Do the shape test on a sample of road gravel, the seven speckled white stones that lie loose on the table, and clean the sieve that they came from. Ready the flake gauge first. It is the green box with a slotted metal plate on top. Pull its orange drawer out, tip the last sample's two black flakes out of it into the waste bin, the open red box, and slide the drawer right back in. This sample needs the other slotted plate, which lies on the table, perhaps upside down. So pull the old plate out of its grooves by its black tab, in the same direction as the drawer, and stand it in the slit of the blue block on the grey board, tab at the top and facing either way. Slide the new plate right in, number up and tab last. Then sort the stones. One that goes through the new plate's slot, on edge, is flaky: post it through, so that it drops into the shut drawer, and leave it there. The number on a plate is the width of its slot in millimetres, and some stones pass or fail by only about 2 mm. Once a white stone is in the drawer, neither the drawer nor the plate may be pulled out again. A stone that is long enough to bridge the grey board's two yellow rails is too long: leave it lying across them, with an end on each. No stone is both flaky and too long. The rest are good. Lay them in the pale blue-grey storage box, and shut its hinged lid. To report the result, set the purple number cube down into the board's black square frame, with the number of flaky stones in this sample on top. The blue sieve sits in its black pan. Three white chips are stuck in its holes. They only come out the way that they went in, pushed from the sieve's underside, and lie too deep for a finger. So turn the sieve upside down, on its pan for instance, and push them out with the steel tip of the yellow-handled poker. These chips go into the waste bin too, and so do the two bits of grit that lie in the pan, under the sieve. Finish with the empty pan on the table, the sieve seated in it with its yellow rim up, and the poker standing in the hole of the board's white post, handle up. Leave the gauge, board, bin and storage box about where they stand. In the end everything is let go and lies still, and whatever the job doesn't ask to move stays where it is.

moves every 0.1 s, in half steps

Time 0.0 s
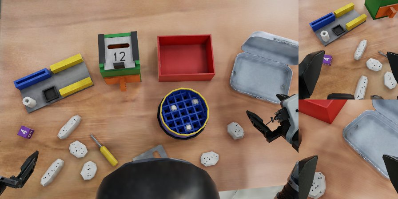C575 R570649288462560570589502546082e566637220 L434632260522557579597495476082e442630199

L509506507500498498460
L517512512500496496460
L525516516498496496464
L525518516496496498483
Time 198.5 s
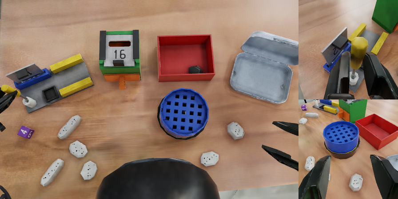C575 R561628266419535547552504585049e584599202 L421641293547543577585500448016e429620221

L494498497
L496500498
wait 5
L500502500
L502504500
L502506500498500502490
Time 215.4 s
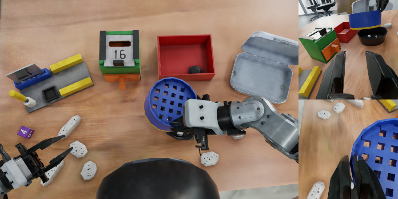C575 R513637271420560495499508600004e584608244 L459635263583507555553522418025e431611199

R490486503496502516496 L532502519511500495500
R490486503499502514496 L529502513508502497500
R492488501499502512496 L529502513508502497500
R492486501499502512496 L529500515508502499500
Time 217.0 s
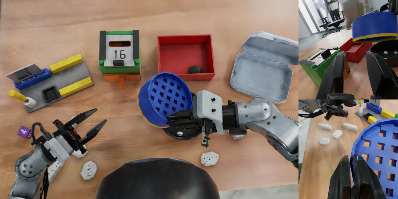C575 R510632273407537500507517598004e584613239 L476635277581491558557534426025e435627207

R496492498495504512496 L527500515506504501500
R496490500495504514496 L529502517506504503500
R496486502494506516496 L530502521504504502500
R496488502494506516496 L530504521504504502500
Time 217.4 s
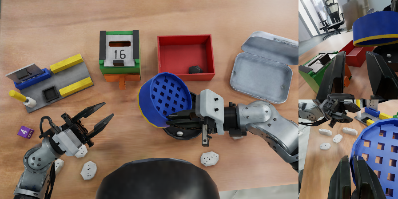C575 R510632273405531503510521597004e584614237 L480635281581490557557536426025e437630211

R496488500495506514496 L530504521504504502500
R496488500495506514496 L530502521506504503500
R496488500495506514496 L530502521504504504500
R496488498495506514496 L530504519504504504500
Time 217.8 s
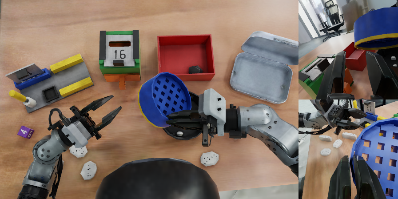C575 R510631274403525506513526596004e584616235 L484635285582489556556538426025e439633215

R496488498495506514496 L529504517504506504500
R496490498495506514496 L527504517504506502500
R494488497495504514496 L523502516504504502500
R496490498495504512496 L523502512502504504500
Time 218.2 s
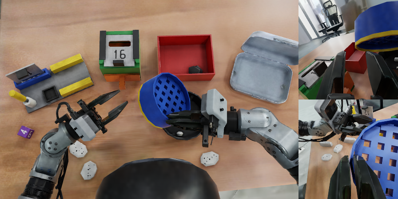C575 R510631274402520509515530594004e584617234 L488636288583489555555539426025e440635218

R496490498497504510496 L521500512504504504500
R496490498497502508496 L519498510504506502500
R496490496497502510496 L517498510504506502500
R496490496497502510496 L517498508504506502500
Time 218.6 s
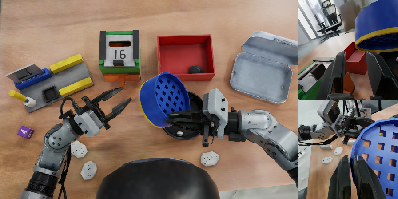C575 R510631274402517511516533593004e583618233 L489637290583490554553540426025e441636221

R496490496497504510496 L517496508504504502500
R496490498497502508496 L518498506
R496490496497502508496 L516496506504504502500
R495490493497500508496 L516494506504504502500
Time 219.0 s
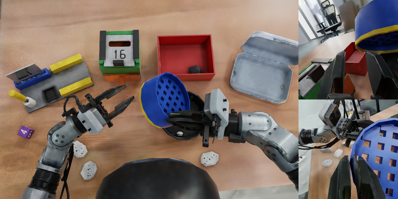C575 R510630274402515514518535592004e583618231 L491637291584490554553541425025e442636222

R495492493497502508496 L514494505504504502500
R495490493499500508496 L514496505504504502500
R495490493499500508496 L514494505504504502500
R495488493499500508496 L514494505504504502500
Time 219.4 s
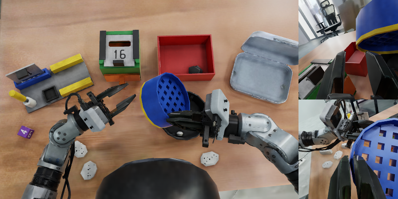C575 R510630274402513515519537591004e583619231 L492638292584491553552541425025e443637224

R495490493497500508496 L516494506504506502500
R497492494497500508496 L516494506504506502500
R498494498497502506496 L516496506504504502500
R498496498497502506496 L514496503
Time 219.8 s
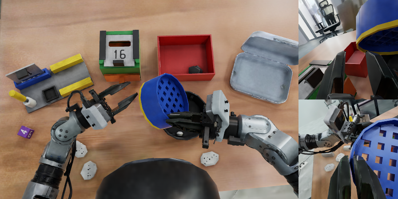C575 R510629274402510516519539590004e583619230 L493638293585491552551542425025e443637225

R498496498497502506496 L514494505
R498496498 L512492505
L512492503504504502500
L510492501
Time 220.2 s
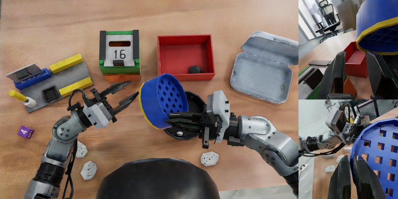C575 R510629274402509517519540590004e583620229 L493638294585491552551542425025e444637226

L508492499
L508492499
L508492499
L508492499
L504494498
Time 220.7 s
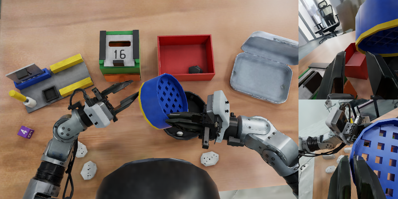C575 R510629274402508517519540590004e583620229 L494637294585491551550543425025e444637226

hold
hold
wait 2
L506500505
L511500507500502498500
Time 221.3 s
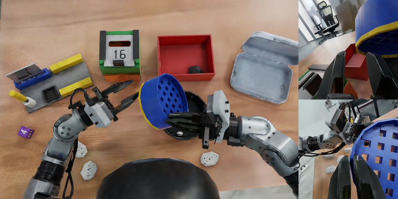C575 R510629274402508517518540590004e583620229 L495637294586491551549544425025e444637227

L515502509
L511504507
L512504505
L511502507
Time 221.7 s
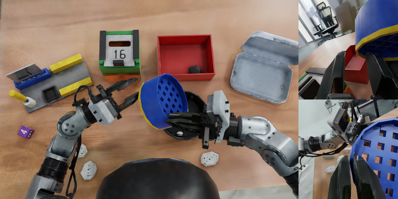C575 R510629274402508517518540590004e583620229 L497637295586491550548544424025e445638228

L511502507
L509502507
L509502507
L509502507498500498500
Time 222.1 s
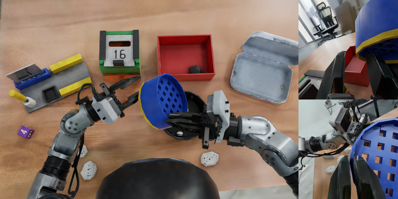C575 R510629274402508517518540590004e583620229 L499637296586490550548544424025e446638230

L508502505
L508502505
L508502505
L508500505
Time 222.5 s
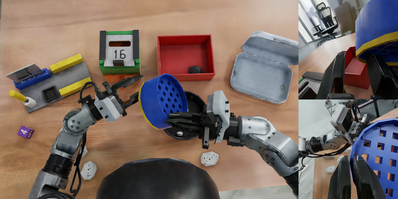C575 R510629274402508517518540590004e583620229 L500637297586490549548543424025e447639230

L508502505
L508500505
L510500505
L507500507
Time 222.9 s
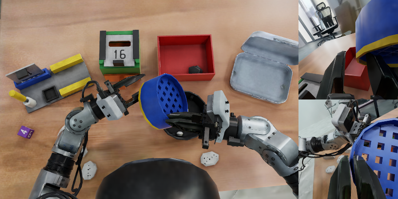C575 R510629274402508517518540590004e583620229 L501637298586490549548543424025e447639231

L509500507
L506500505
L504502502498498498475
L502502502500498498475
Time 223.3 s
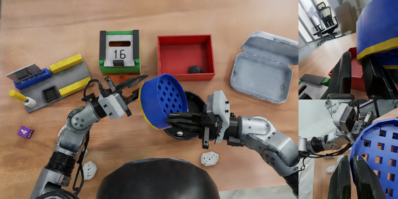C575 R510629274402508517519540590004e583620229 L502637298586490550549543424009e448639232

L502500500500500498488
hold
hold
hold
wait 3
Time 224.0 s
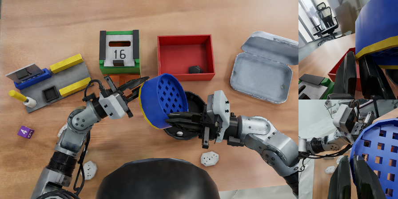C575 R510629274402508517519540590004e583620229 L502637298586490550549543424006e448639232

hold
R500502498500500500520
R500500498500500500520 L500500502
R512502499500502498515
R524502498
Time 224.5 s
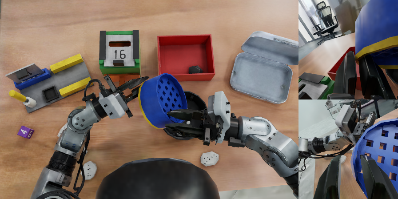C575 R511629273402508516518540590023e583619228 L502637299586490550549542424006e448639232

R530500499 L502496500
R532500501502504498500 L500496500
R534504505500506496500
R535508507501508494500
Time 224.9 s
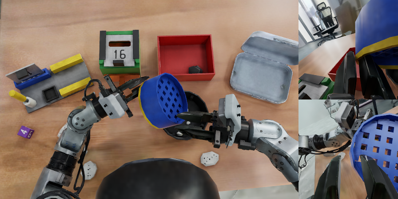C575 R516629272402509518520540590023e585617225 L502637299586490550549542424006e448639232

R537508510501508494500
R527506507500508496500
R518504506500506496500 L499494494505504507496
R508502505 L499490490513508511496
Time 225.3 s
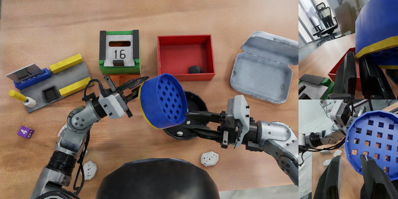C575 R520630273403511521523539589023e586615223 L502637298587490548547544424006e448639232

R504502504 L498482484524514518496
R504504502 L496478482530518523495
R507514511499508494500 L494484483528516523496
R510524517497516488500 L493488485522512518495
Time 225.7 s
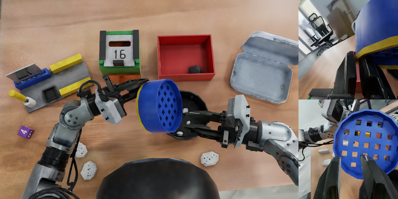C575 R520631274403512523526539588023e586615223 L502633295592493538534560428006e445637234

R512530521498520484500 L495490487519510516496
R510530517498518484500 L495492491515508513496
R511526515500516484500 L495488487523512516496
R511526515499514486500 L494486483528516521496
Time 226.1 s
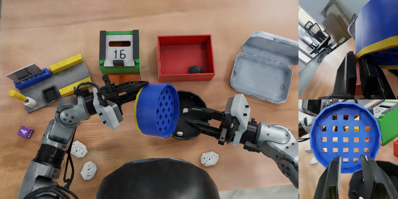C575 R522635277408521533539537584023e586614222 L502630293595497530523571434006e444635236

R513526515497514486500 L492486481534516525496
R513524515497516486500 L494488481534516527496
R513526513497516486500 L494492479534516527496
R511524513497514486500 L496492480534516525496
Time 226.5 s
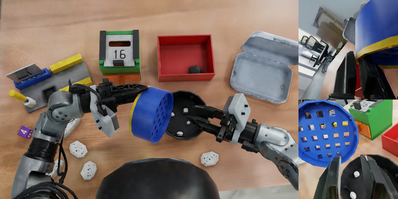C575 R524638280413527541549535580023e586614221 L501628289598507520505585448006e442632238

R513524515497514486500 L496494478534514525496
R513524513495514485500 L498494480536514526496
R513524513495514485500 L498498478536514528496
R513524513497514488500 L498500480536512528496
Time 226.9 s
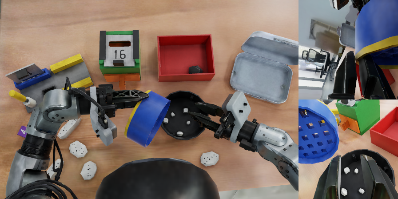C575 R526642283419534548558532575023e586614222 L501627284598518512487594467006e440630240

R513524513497514488500 L498504478536510528496
R513524511497514488500 L500504478536510528496
R513522511495512487500 L502504480536510528496
R511520511497512488500 L502506482535510530496
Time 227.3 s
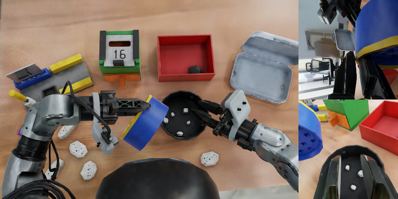C575 R528645285426540553566529569023e586615222 L502628279595530510471595489006e439628240

R511520511497512490500 L502508482535510530496
R511522511497512490500 L500510482533510529496
R511522511495512489500 L500512484533510529495
R511522511495512489500 L497512488533510529496
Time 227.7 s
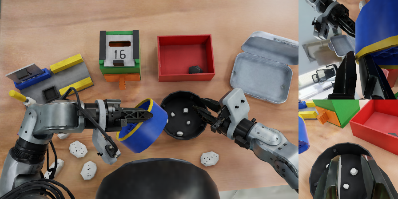C575 R530648287432545558572526564023e585615223 L503629275589544509455589512006e438627241

R511522511495512489500 L497512490533510529496
R509520511495512491500 L495510489533510529496
R509520509495510491500 L495510491534510527496
R509520509495510491500 L495510493534510527496e503496510
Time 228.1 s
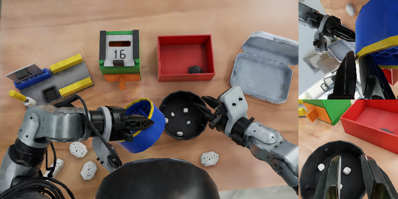C575 R531650289438549561577524559023e585616224 L503631272582556512444575534006e438625242

R508516505497508494500 L494508499522506518496
R508516505497508494500 L494506501520506518496
R509516507497508494500 L494508501520506520496
R506514505497506494500 L494508501518506518496
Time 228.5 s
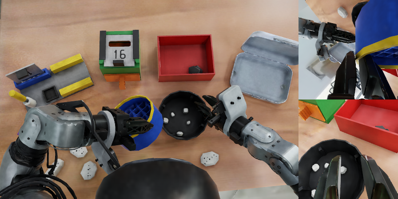C575 R532652290442552563580522556023e584617225 L503631271577562515439563548006e439624244

R508514505496506496500 L494510499518506518496
R506514505496506496500 L492510501520506518495
R505512507496506496500 L494508503520506518496
R506512505496506496500 L492510503518506518496
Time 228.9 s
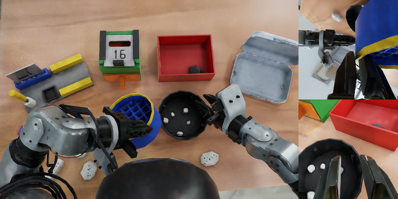C575 R533653291445554564582521553023e584618226 L502632270572567519437551559006e439623245

R506514505496506496500 L492510503518506518495
R506514505498506496500 L492510503518506518496
R506510505498504496500 L493506505513504513496
R506510503498504496500 L491508507515504515496
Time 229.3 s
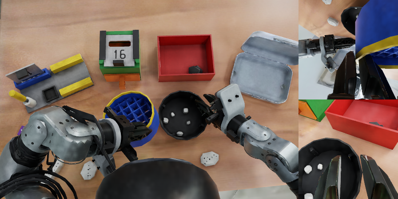C575 R533654292447555565584520551023e584619226 L502633269567571522437538568006e439622247

R506510505498504496500 L491508507516504518496
R506510505499504494500 L491510507520506518496
R508510505499506494500 L489510505522508520496
R506512505496506496500 L489510507524508520495
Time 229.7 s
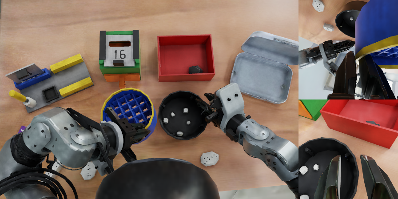C575 R534655293450556566585518549023e583619227 L501634269561575527439523576006e439620249

R504510504 L491508507520506518496
R504510502498502498500 L491510507520506518495
R504510500498502496500 L489510507522508520496
R504506502 L491508507520506518496
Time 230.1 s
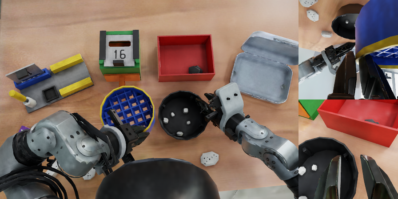C575 R534656293451557566586518548023e583620227 L500635268556577532444506583006e439618250

R504506502 L493506509513500511496e494482503
R502504500 L493504509504496504496e492486499
R502504500 L495502512500494502496
R502504500 L499500510500494500496
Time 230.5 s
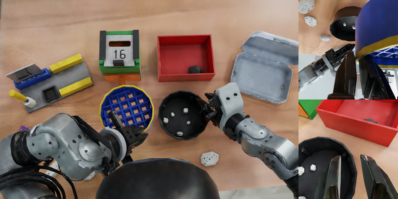C575 R534657293452558566586518547023e583620227 L500636268554578533446501584006e439616251

L497500512500492500496
L497500510500494500496
L497500506
hold
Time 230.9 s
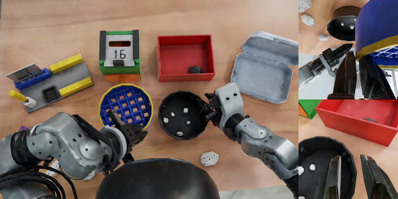C575 R535657293452558566586518547023e583620227 L499636269553578535444501583006e439616251

hold
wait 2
R500510502
R500522504500502500500
R497532506
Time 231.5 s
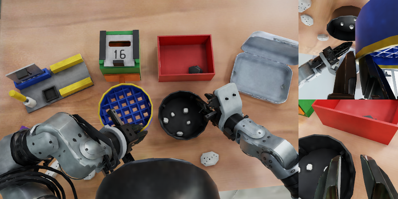C575 R535659294453558566587517546023e582621228 L499636270552578535444500583006e439616251

R495536508
R495534508
R495532508
R496520504500500500476
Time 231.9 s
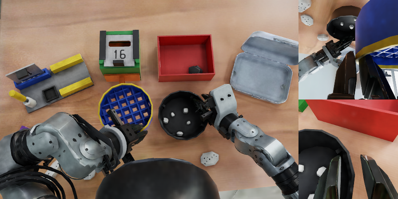C575 R534665295453558566587518546017e580624228 L499636270552578535444500583006e439616251

R498508502500500502476
R500502500500500500488
R502502500500500500492
R502500500500500500492
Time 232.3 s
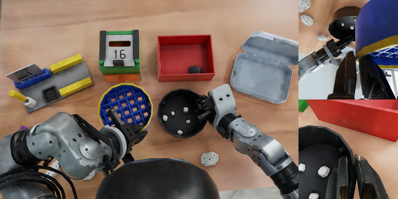C575 R533665295453558566587518546008e580625228 L499636270552578535444500583006e439616251

R502500500500500500492
R502490498
R502478500
R500460500
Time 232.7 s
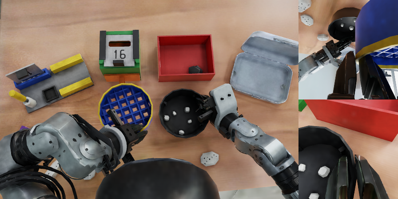C575 R535664295454559566588517545008e580624228 L499636270552578535444500583006e439616251

R496446500
R492454501
R492472501
R492486501
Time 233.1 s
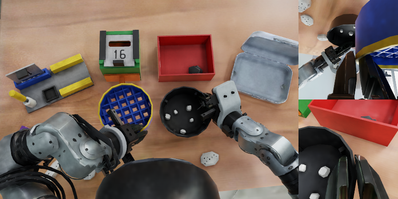C575 R535659295454559566588517545008e582622229 L499636270552578535444500583006e439616251

R494490501
R494490501
R494490501
R496492502
R498494502
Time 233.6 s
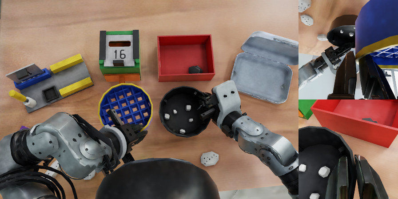C575 R534659295454558566587517546008e582622229 L499636270552578535444500583006e439616251

R498496502
hold
hold
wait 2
R499476510509498493492
